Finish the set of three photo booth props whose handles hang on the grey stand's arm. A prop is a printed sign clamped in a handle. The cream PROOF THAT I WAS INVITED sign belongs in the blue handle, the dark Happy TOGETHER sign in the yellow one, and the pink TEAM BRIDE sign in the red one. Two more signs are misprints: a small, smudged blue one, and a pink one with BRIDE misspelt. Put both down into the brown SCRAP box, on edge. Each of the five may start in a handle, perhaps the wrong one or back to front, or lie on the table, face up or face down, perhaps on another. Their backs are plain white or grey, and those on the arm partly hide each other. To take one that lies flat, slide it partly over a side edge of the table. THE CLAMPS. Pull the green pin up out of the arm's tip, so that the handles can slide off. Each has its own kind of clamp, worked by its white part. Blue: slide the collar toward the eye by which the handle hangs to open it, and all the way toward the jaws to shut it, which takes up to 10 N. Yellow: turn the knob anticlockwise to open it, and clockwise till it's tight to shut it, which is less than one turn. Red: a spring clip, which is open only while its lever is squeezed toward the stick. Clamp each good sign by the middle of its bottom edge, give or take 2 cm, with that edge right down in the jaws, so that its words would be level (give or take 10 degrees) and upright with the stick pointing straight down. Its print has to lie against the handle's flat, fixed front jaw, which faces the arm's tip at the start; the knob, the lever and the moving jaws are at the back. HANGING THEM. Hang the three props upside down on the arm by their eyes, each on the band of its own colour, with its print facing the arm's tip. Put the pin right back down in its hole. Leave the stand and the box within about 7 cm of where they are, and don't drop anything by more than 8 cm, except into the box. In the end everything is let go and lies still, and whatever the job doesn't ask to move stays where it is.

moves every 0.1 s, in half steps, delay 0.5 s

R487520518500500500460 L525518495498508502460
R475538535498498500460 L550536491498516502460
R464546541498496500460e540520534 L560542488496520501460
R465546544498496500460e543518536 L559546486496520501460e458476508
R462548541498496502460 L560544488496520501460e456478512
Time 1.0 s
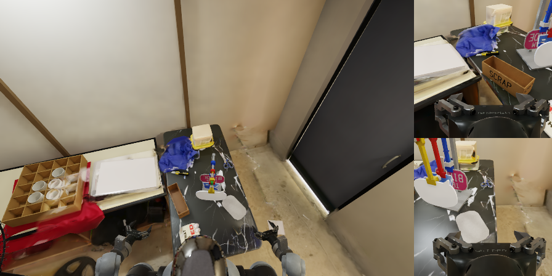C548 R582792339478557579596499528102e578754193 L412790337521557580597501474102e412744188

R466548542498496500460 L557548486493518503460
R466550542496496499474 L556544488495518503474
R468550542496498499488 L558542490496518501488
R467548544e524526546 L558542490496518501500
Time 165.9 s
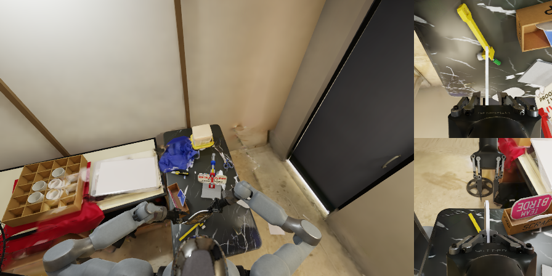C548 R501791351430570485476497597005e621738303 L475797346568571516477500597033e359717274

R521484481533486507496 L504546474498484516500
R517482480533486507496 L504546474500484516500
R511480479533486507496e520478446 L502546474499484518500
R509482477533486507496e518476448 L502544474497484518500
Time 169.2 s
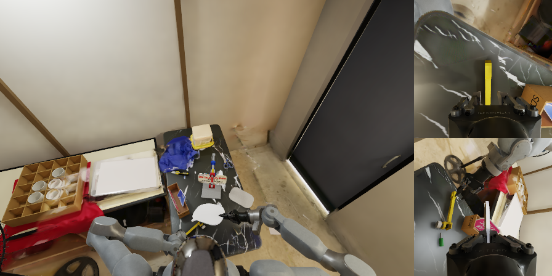C548 R520777342415550518458416535005e640711264 L469833330507593536435477573033e378733308

L501518506
L501518506e519494523
L501516504e518490527
L499514508
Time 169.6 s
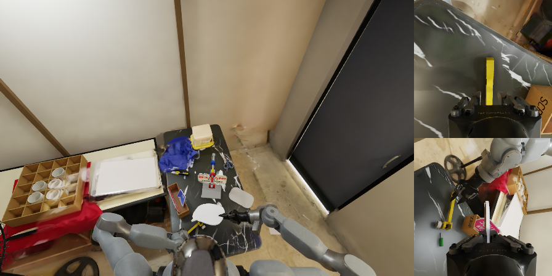C548 R520777342415550518458416535005e640711264 L471841334507593536435477573033e382734312

L497514504
L499512504
L502512502e514496516
L502508502e514492518
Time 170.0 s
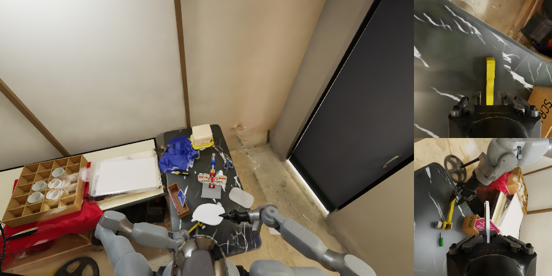C548 R520777342415550518458416535005e640711264 L472844335507593536435477573033e384734315

L500504502500500502467
L498502500500500502467
L498500502500500500477
L498502500500500500486
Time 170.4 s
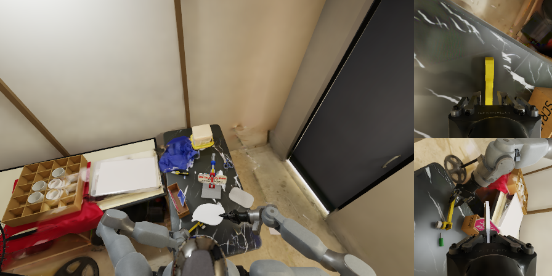C548 R520777342415550518458416535005e640711264 L472846336507593536435477573033e386733316

L498502502500500500486
L498500500500500500486
hold
hold
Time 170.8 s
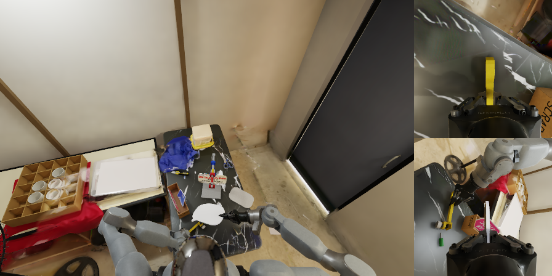C548 R520777342415550518458416535005e640711264 L472847336507593536435477573014e387733318

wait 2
R493490503508494503496 L500470500
R487480504518488505496 L500440498501500496490
R487478506518486505496 L510430501501502492490
R483472506521484507496 L513440494502502484490
R480468509527480508496 L516444490504504474490
R479466509527478508496 L512450484503504468490
R478464511527480508496 L513456482503504464490
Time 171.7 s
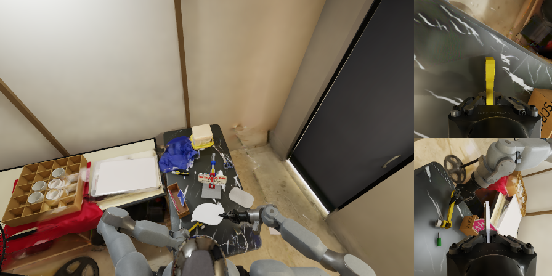C548 R519776342414548517458415530005e640712264 L471844336506593535435477572014e386731317

R478464511529480508496 L513460482503504464490
R479466509529480508496 L509464481501504464490
R478466511527480508496 L510462483503504462490
R478464511527480508496 L506464485503504464490
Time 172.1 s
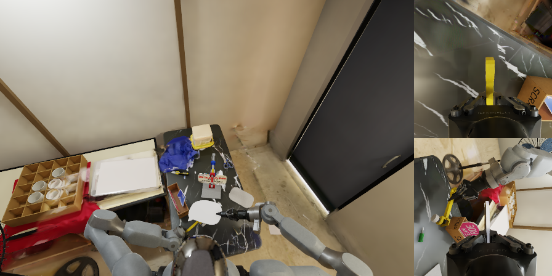C548 R515770342410542513459409510005e640715266 L473832335520591537434485573014e376723310

R480462511527480508496 L506466485503504464490
R480464509527480508496 L506468489505504464490
R480468509529480506496 L504470486503504466490
R479468509527478508496 L502470488503504466490
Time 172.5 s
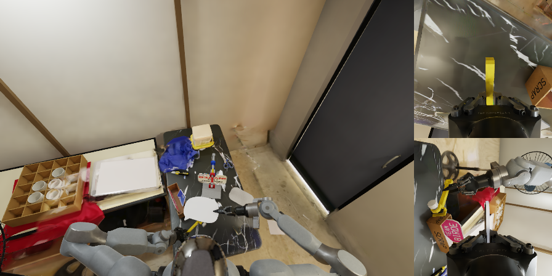C548 R511764343406535507465408484005e639720270 L475823332545581538435501576014e364715293

R479466509527478508496 L504468488503504464490
R478468513527480506496 L504470488503504464490
R478464511527480508496 L502472488503502466490
R478462511529480508496e485494548 L502472486503504466490
